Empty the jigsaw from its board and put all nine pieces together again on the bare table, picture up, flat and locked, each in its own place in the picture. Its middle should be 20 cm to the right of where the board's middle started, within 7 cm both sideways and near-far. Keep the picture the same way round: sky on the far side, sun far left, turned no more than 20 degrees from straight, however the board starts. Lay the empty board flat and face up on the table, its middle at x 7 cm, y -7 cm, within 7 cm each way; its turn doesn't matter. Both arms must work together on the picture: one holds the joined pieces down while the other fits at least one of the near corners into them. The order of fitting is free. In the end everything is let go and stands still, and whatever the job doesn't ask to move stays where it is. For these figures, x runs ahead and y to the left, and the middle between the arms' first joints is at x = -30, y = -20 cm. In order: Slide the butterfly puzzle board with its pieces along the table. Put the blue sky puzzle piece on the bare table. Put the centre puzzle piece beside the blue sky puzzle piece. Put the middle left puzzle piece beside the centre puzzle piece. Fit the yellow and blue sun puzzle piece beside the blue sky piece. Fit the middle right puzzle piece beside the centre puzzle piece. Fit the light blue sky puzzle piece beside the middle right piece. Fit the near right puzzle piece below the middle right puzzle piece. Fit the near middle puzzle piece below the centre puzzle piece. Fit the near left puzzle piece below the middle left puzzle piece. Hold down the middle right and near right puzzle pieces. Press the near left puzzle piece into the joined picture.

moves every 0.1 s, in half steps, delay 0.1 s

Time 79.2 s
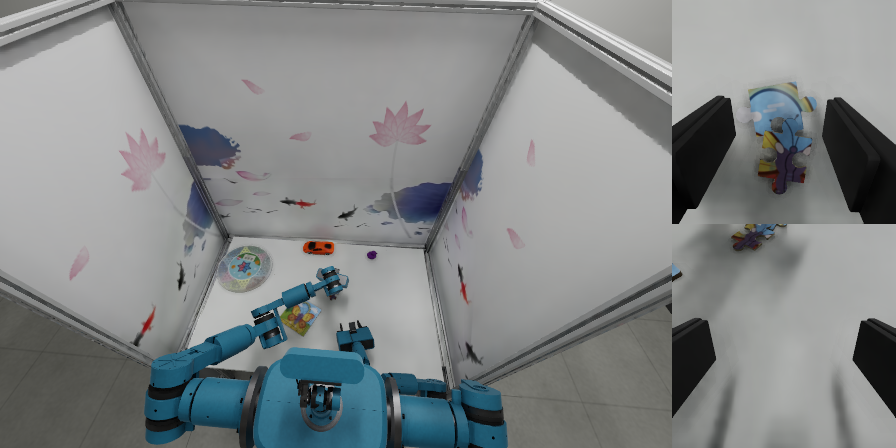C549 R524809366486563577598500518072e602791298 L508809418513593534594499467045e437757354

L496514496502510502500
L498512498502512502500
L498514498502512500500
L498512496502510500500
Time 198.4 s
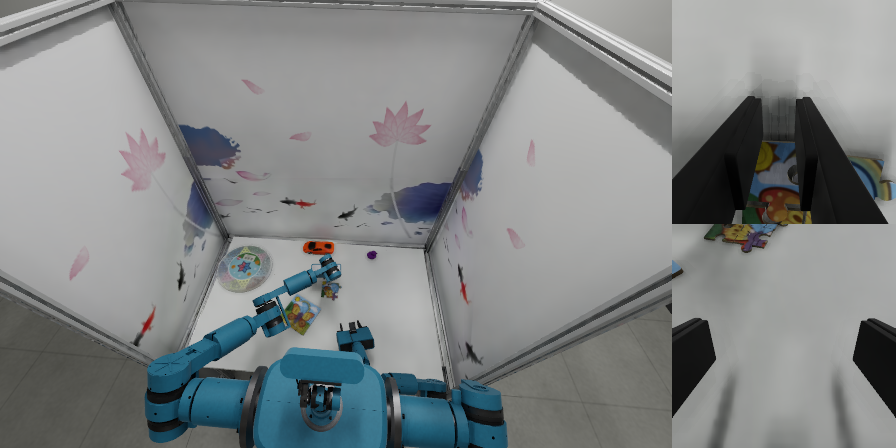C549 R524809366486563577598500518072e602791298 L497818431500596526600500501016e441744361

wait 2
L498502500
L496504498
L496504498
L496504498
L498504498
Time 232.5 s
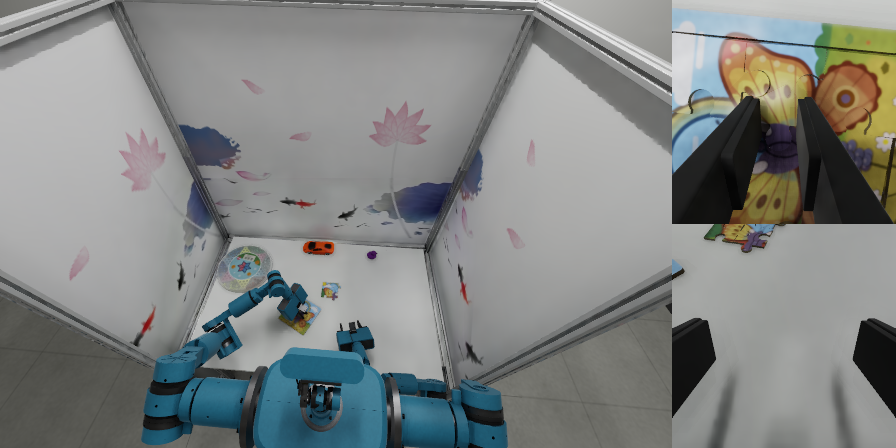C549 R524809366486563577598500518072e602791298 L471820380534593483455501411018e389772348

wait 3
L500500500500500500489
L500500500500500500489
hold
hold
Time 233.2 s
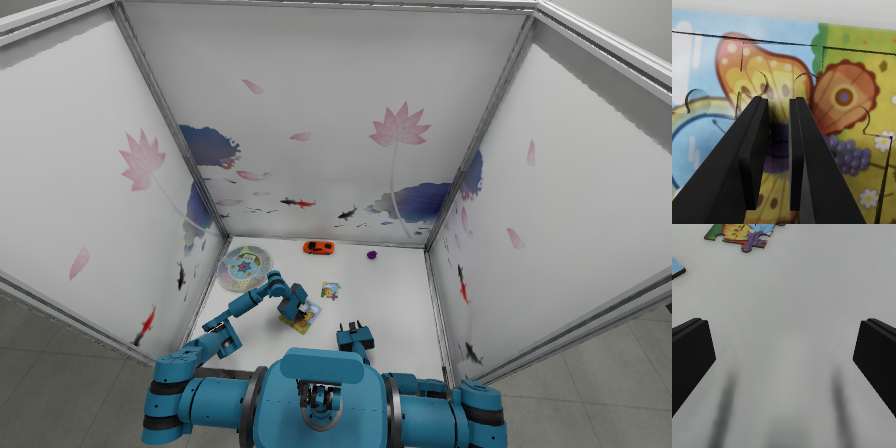C549 R524809366486563577598500518072e602791298 L471820380534592483455501411010e389772348

hold
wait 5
L500500500500500500511
L500500500500500500511
L500500500500500500505
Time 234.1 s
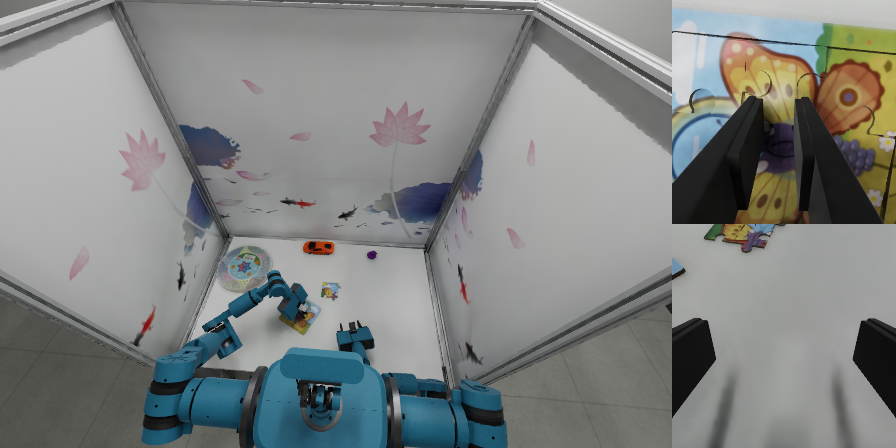C549 R524809366486563577598500518072e602791298 L471820380534592484455501411020e389772348

hold
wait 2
L498492500
L494486500
L492486501500500500523
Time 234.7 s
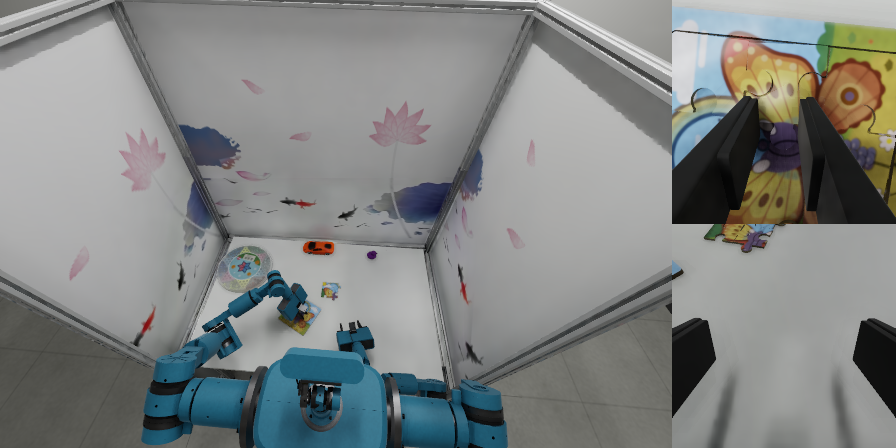C549 R524809366486563577598500518072e602791298 L470818379534593483455501411026e388772348

L492488501500500500523
L496494502500500500511
L498498502
hold
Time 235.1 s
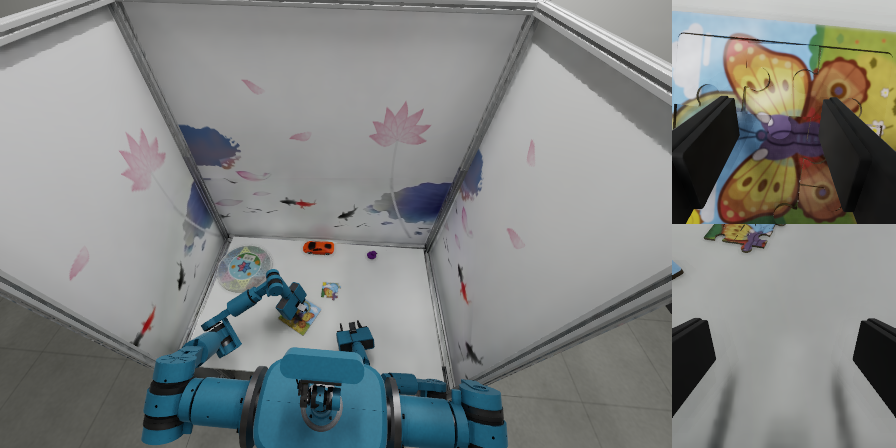C549 R524809366486563577598500518072e602791298 L470817379534593483455501411043e388771349

hold
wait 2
L500500498500498500474
L500502498500496500474
L500504498500494500486
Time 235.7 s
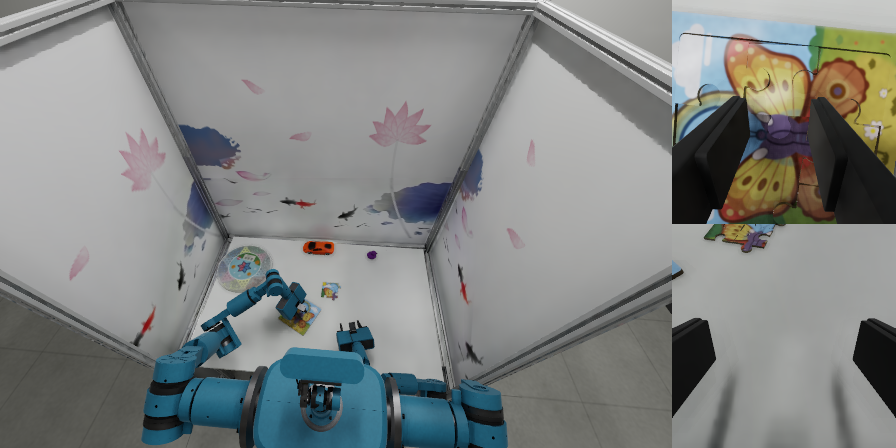C549 R524809366486563577598500518072e602791298 L469817379534593483456500410021e387771348

L500506498
L502504498
L502504498
L504504498
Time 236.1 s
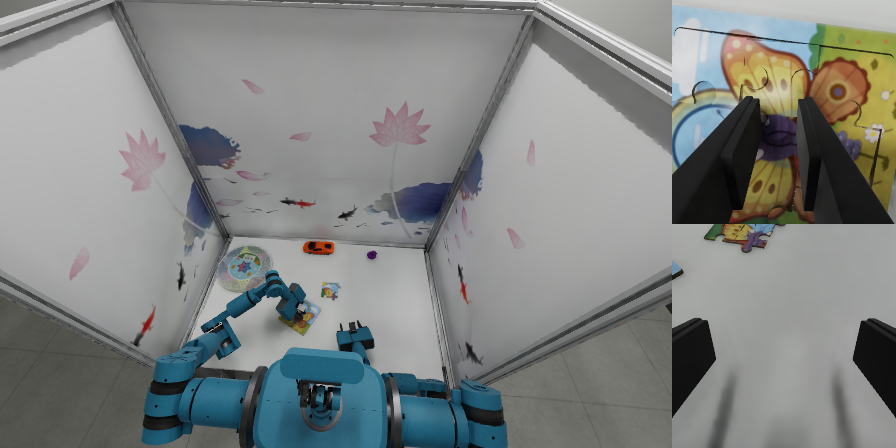C549 R524809366486563577598500518072e602791298 L469818379535593484457501410018e387772348

L504504498
hold
hold
hold
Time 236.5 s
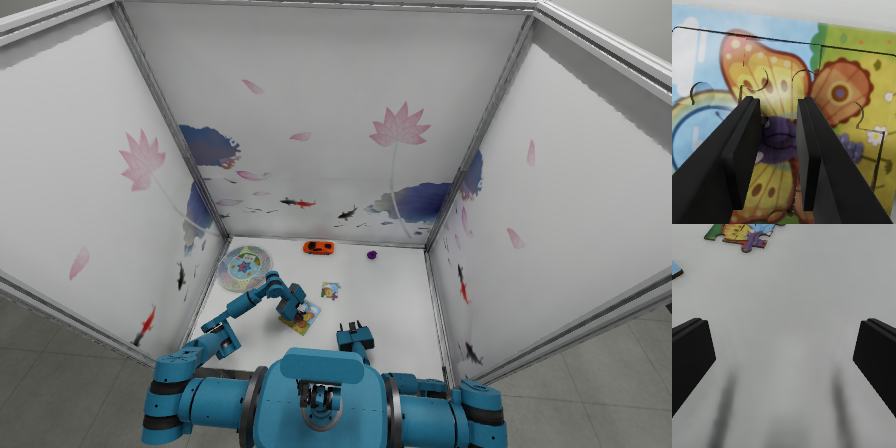C549 R524809366486563577598500518072e602791298 L470819379535593484458501409018e388772347

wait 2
L502502500
L504504500
L504504500
hold
L502502500
L502504502
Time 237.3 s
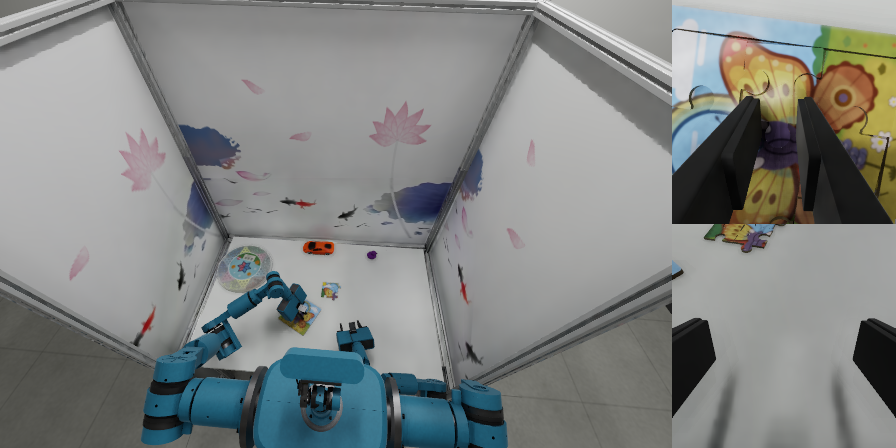C549 R524809366486563577598500518072e602791298 L470819379535593484458501409018e388773347

L502504502
L500504500
hold
hold
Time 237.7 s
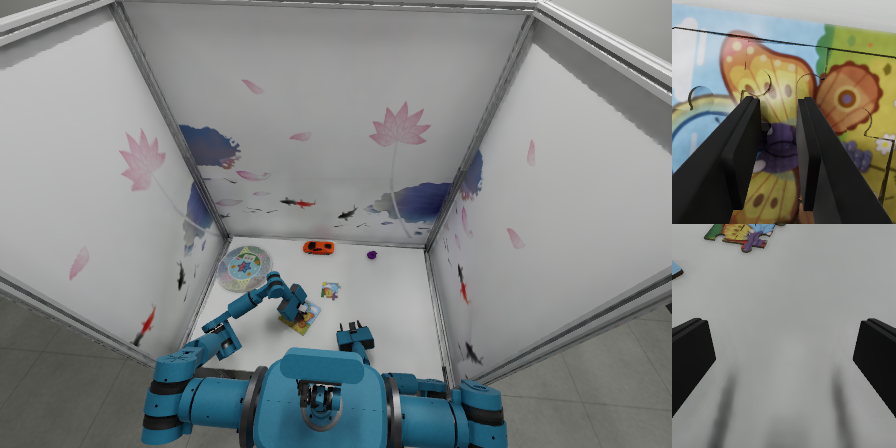C549 R524809366486563577598500518072e602791298 L471820379535593484458501409018e388773347

hold
hold
L500500500500500500489
L500500500500500500489
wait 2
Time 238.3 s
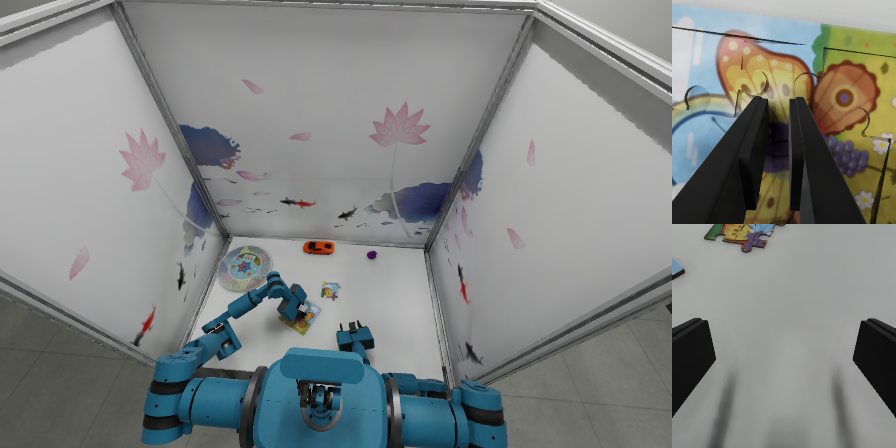C549 R524809366486563577598500518072e602791298 L471820379535593484458501409010e388773347

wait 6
L498496500
L494494502
L500492500
L504492498
L502492500
L500492500
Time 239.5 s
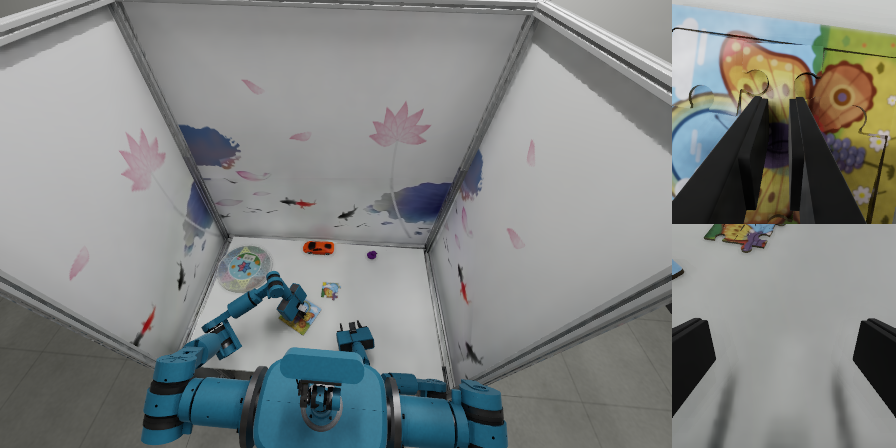C549 R524809366486563577598500518072e602791298 L470819379534593484458500409010e388772348

L500494500
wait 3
L498498500
L496496500
L509498507500496500500
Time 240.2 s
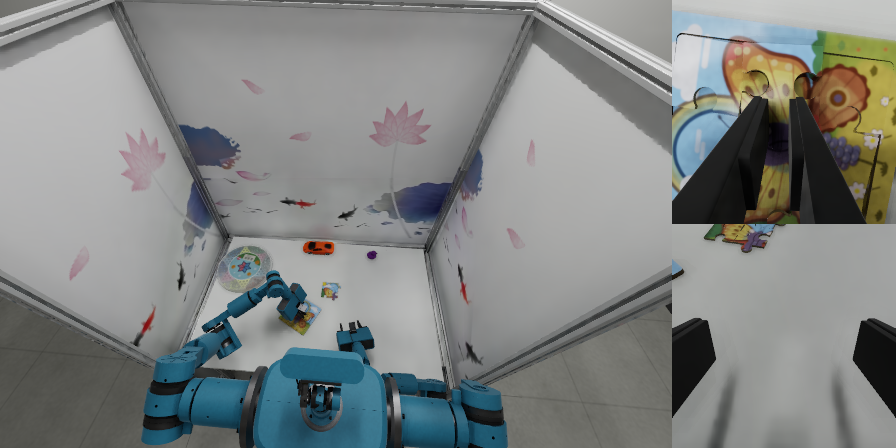C549 R524809366486563577598500518072e602791298 L470817379534593484458500409010e389772348

L519500515500494500500
L523498514500494500500
L521498514
L519500513500496500500
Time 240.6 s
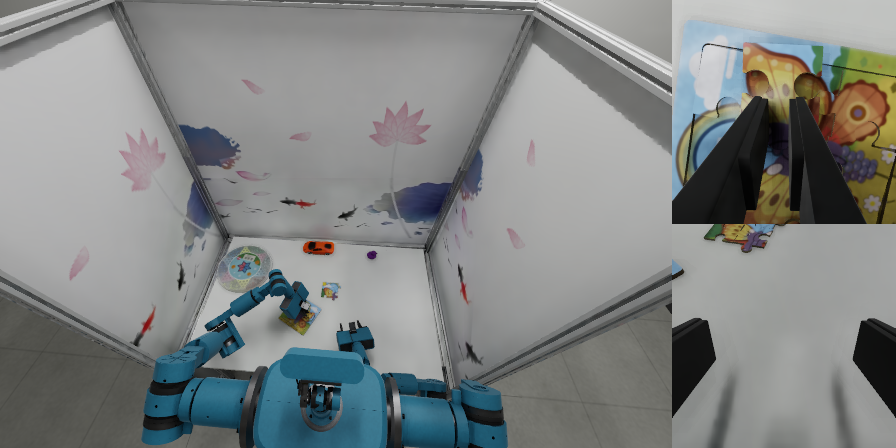C549 R524809366486563577598500518072e602791298 L474817382535593486461500408010e392772349

L517500511500494500500
L517498511
L515498511500496500500
L513498509
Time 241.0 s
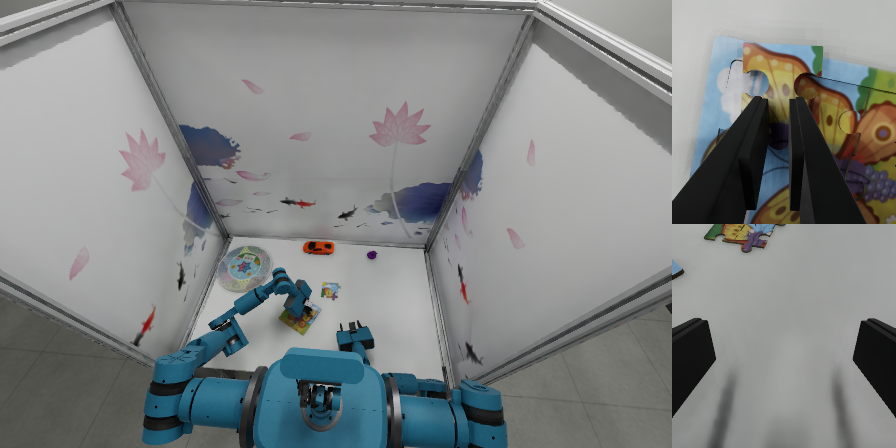C549 R524809366486563577598500518072e602791298 L478817384535593487465500406010e395771350

L511500507500498500500
L509500507
L509498507500496500500
L508498505
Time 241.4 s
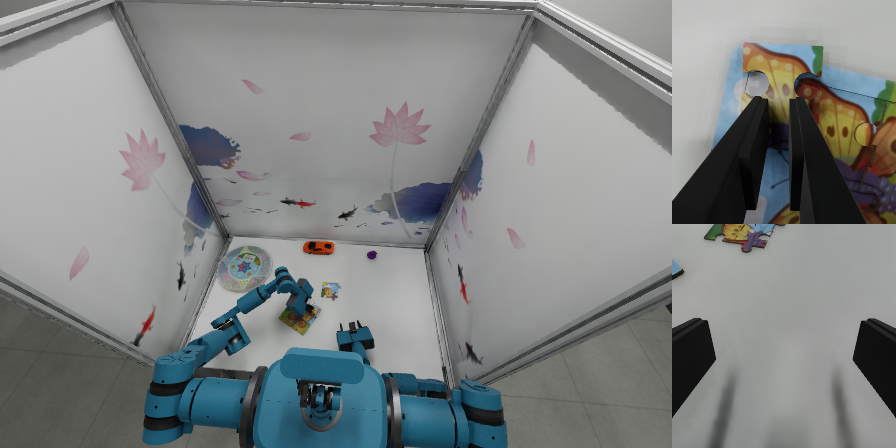C549 R524809366486563577598500518072e602791298 L480817386536593488467500406010e397770351

L506500506
L506500506
L506500504500498500500
L504498504
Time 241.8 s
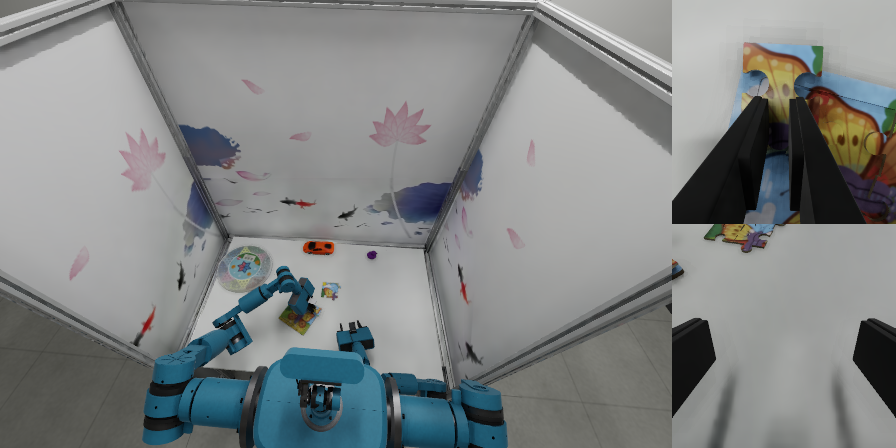C549 R524809366486563577598500518072e602791298 L481817387536593488468500405010e399770351

L504498504
L504500504
L504500504500498500500
L504498502
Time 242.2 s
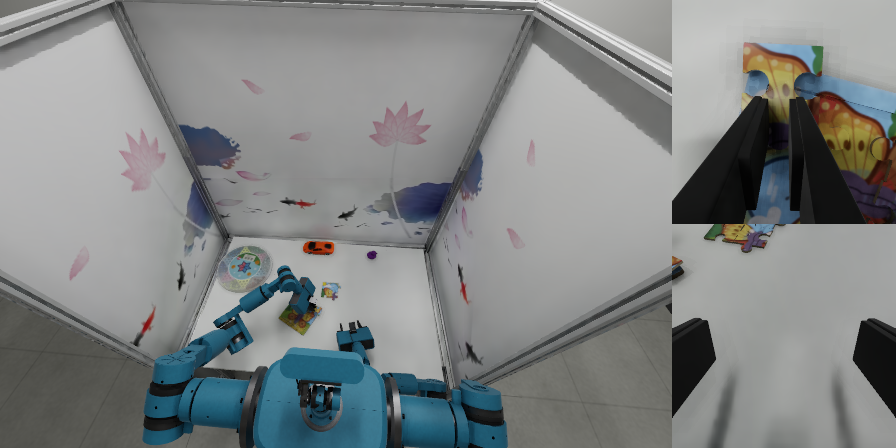C549 R524809366486563577598500518072e602791298 L482817388536593488469500405010e400770352

L504498502
L504500504
L504500504500498498500
L504500504
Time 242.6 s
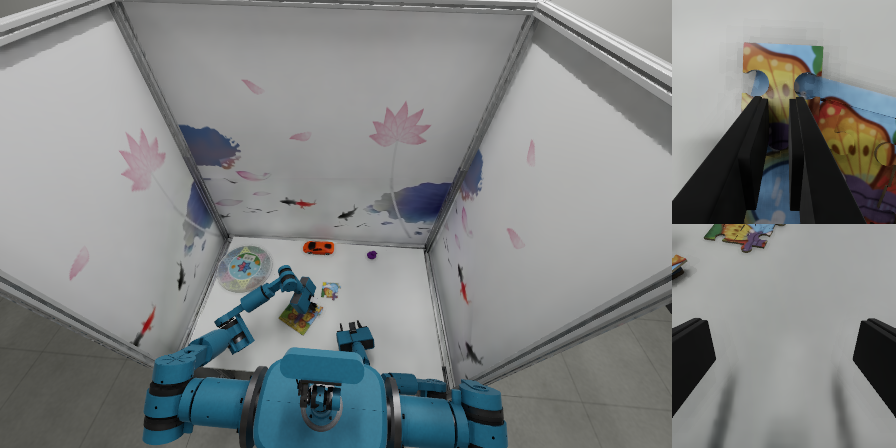C549 R524809366486563577598500518072e602791298 L483817388536593489470500405010e400770352

L504500502
L502498502
L502498504500498500500
L502500502
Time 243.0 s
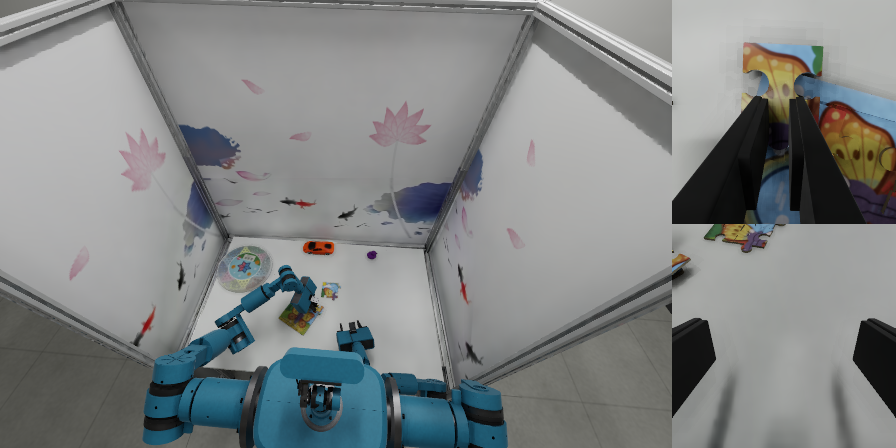C549 R524809366486563577598500518072e602791298 L484817389536592489470500404010e401770352

hold
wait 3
L511500507500498500500
L521500514500494500500
L521498516500494500500
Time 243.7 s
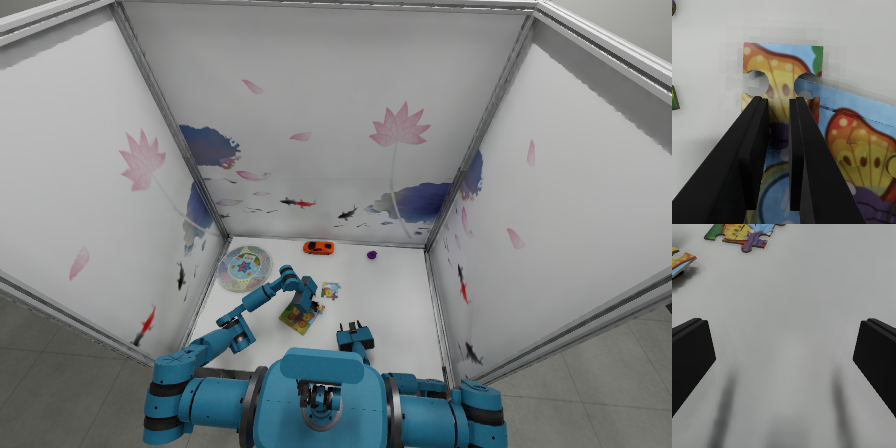C549 R524809366486563577598500518072e602791298 L486817390537592490473500404010e403769352

L519498515500496500500
L519500513502494500500
L517500511
L513500507500498500500
